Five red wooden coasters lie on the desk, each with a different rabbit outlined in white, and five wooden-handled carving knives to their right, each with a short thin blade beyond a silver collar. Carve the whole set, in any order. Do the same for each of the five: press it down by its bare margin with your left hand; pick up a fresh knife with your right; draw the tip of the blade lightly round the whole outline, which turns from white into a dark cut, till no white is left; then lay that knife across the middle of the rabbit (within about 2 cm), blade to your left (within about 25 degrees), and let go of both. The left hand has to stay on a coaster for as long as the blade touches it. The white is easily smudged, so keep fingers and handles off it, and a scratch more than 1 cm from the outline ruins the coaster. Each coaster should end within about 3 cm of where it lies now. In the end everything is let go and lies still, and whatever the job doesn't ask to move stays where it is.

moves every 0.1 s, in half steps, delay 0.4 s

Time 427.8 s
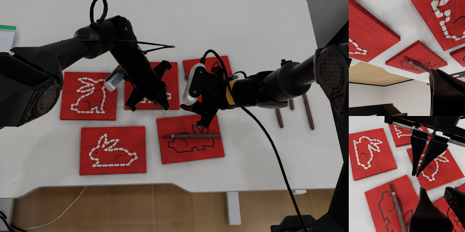C567 R524685339442578523528492596034 L511693336556574462560496580000

R568504537500544513500 L462458590502454493500
R575504537502546512500 L457466587500456494500
R580504535504546511500 L452472587499456492500
R586504533505546509500 L456490568498464494500
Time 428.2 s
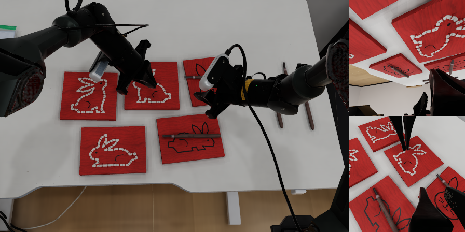C567 R534686347444574537551497586034 L504692350563574478537496593000

R590502532506546506500 L462504549496472495500
R595502528506546506500 L475504530497484497500
R598502525508546504500 L484496521499492496500
R604502518507546502500 L492484513499496496500
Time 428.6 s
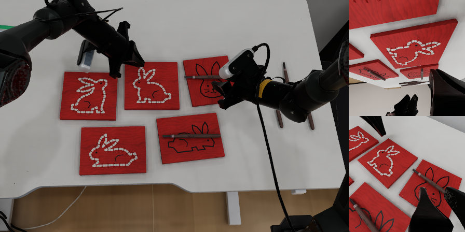C567 R546686355451570552572499569034 L497693364567574496512495599000

R607502513508546499500 L498474511
R609506504506544500500 L503470508
R611512497506544498500 L506466504
R586530486501534502500 L507466502
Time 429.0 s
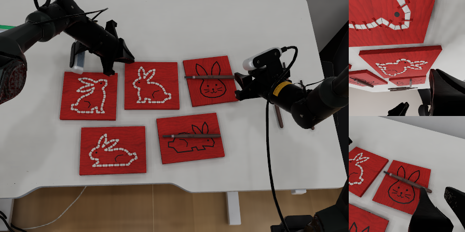C567 R561686361465566567588498548034 L492699369567574502502496600000

R562546478495524504500 L506466500
R534546477494512506500 L506466500
R519538483495506504500 L506468500
R510522492 L504472501
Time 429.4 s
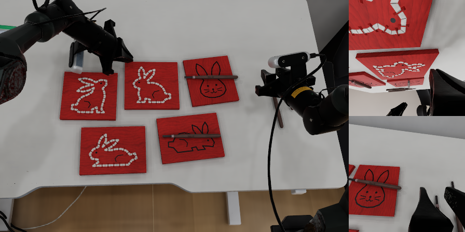C567 R579687363484563576597496524034 L491700370567574503501496600000

R503512497501500502500 L503480501
R500504500 L500490500
hold
R496498501
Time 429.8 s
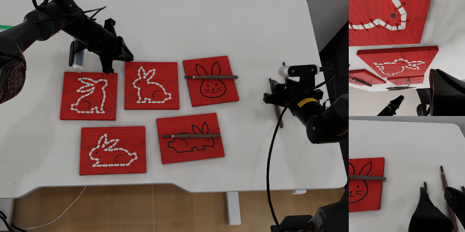C567 R586695360489566575599499515034 L492698370567574502501496600000

R496498501
R496498501
hold
hold
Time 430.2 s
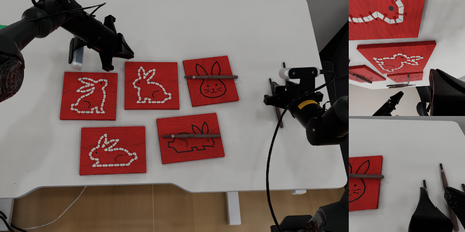C567 R586696359490565575599500514034 L492695371568573502501496600000

hold
hold
R497520516 L502518499
R497534527 L504532499
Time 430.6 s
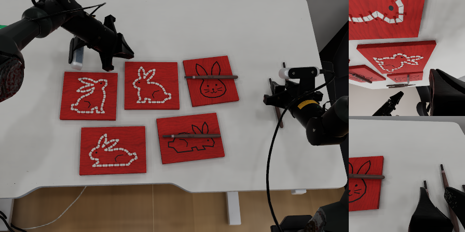C567 R586696359489565575599500515034 L492695371568573502501496600000

R494540530 L504540499
R494538525 L504542501
R496534514 L503538503
R499532504 L503532508
R499528498 L503526509
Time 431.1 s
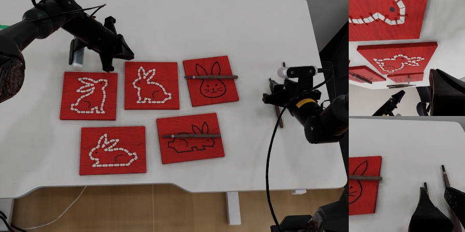C567 R586699362488564576599499516034 L492697370568573501501497600000

R501522497 L503524509
R499520498 L503522508
R500518500 L503524508
R501512502 L503520508
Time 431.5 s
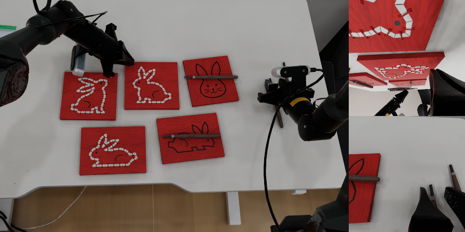C567 R585704365488564575599499517034 L492702369568573500502498600000

R501506502 L503518508
L502518506
L503516508
L500514506
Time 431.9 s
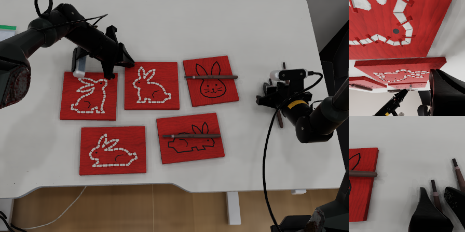C567 R585707364488565575599500516034 L492704369568573500502498600000

L500516506
L499516504
L499514504
L499516503
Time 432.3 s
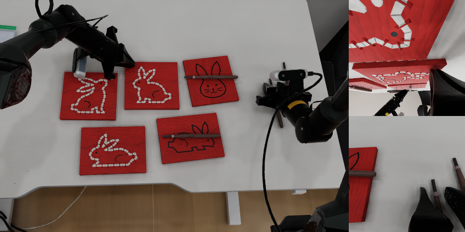C567 R585708364488565575599500516034 L492705370569573501502497600000

L500514500
L500514500
L500512500
L499512498
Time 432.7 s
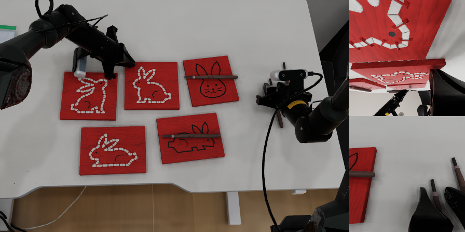C567 R586708365489565575599500515034 L492705370569573501502497600000

L499512496
L499510496
L499510496
L499510496
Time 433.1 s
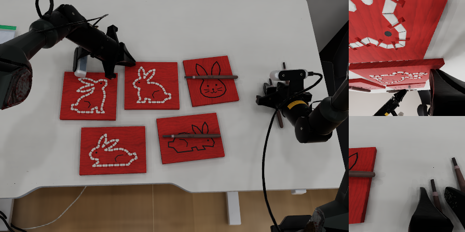C567 R586708364489565575599500515034 L493705371569572502502496600000

L499510496
L499508496
L499508496
L499510496
L499510496
R500500500500500500466 L499510496
R500500500500500500466 L499510496
R500500500500500500479 L499508496
R500500500500500500493 L499508496
R500500500500500500493 L499510496
R500500500500500500493 L499510496
